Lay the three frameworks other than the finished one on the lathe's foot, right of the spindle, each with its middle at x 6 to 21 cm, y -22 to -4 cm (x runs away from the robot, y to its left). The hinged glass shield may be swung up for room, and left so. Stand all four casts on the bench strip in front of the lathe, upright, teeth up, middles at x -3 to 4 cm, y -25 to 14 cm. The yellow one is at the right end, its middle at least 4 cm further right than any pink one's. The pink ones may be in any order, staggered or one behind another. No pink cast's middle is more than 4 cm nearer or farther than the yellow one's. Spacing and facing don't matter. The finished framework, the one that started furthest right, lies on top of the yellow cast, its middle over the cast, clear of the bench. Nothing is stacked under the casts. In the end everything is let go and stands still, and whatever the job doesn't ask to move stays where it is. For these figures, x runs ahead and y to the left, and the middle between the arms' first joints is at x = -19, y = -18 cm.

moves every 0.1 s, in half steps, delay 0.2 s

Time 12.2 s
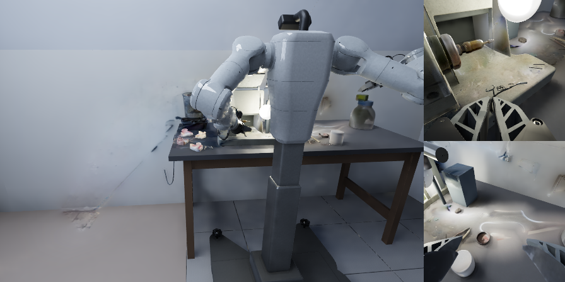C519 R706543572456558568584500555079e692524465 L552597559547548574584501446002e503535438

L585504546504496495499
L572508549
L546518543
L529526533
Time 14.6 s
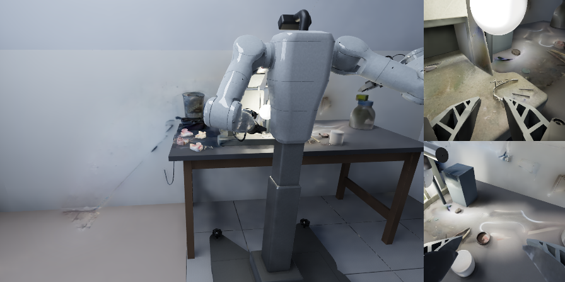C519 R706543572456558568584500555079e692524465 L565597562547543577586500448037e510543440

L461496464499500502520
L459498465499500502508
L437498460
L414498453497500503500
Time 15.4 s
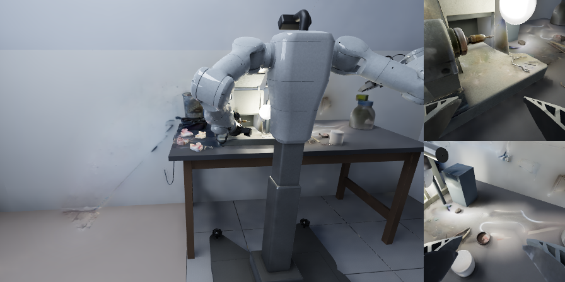C519 R706543572456558568584500555079e692524465 L539596546547546575585499447078e502521431

L358504493490498511500
L361504504489502510500e478516519
L376506544488502512500e461540541
L388504585487500514500
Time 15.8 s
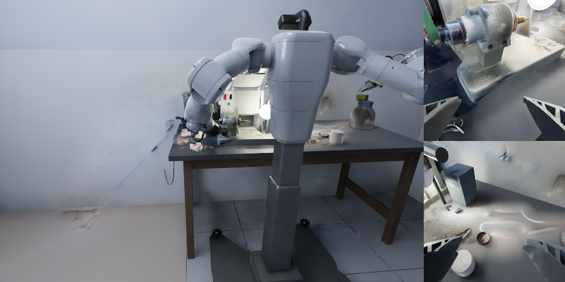C519 R706543572456558568584500555079e692524465 L509597542546556569584498446078e496518434

L422504611488504512500
L438506623488502512500
L451508625486504511500
L452508623486504511500
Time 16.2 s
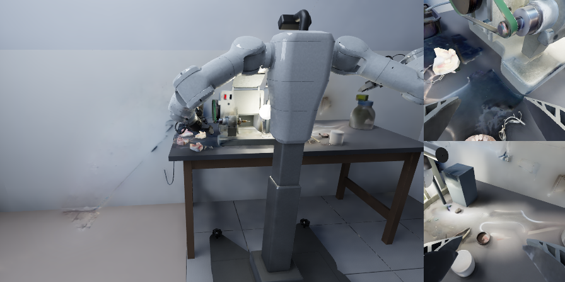C519 R706543572456558568584500555079e692524465 L490599562541566563584499446078e483523450

L460506600489502510500e449496611
L468506578492502507500e468496589
L480504557494502504500
L482504544496502505500
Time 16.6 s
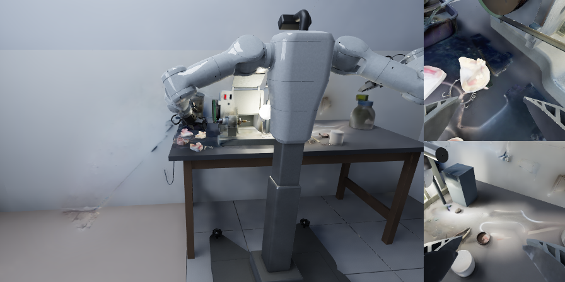C519 R706543572456558568584500555079e692524465 L482601582538574556583500445078e471524471

L486504535497502503500
L487502532497500503500
L493500521
L498500508
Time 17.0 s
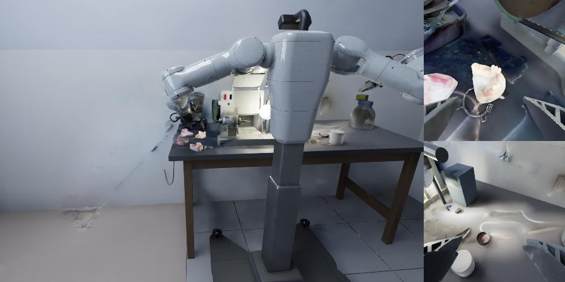C519 R706543572456558568584500555079e692524465 L479601589536576554583500444078e469524480

hold
hold
hold
hold
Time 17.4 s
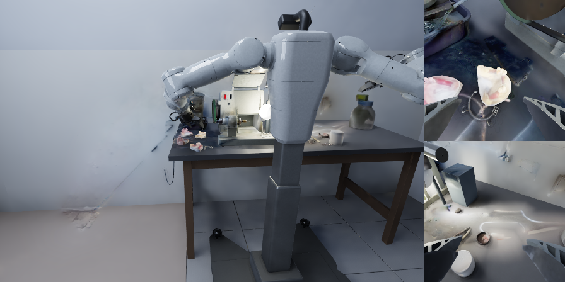C519 R706543572456558568584500555079e692524465 L479602591536577553583500444078e469525483

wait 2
L511508514493500506500
L520516527487500509500
L531514538487502509500
L530516540487502509500
L523518535490500507500
L519518526494500504500
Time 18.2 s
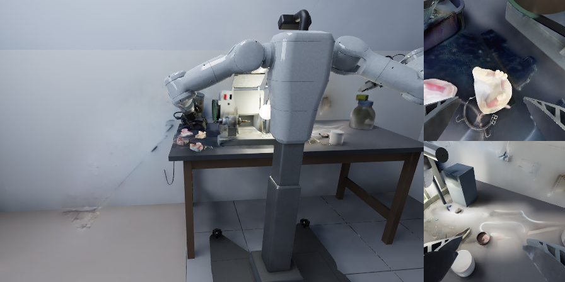C519 R706543572456558568584500555079e692524465 L483606596530585544583500444078e471530490

L509532513
L506542507497500501500
L500540500
L499528502
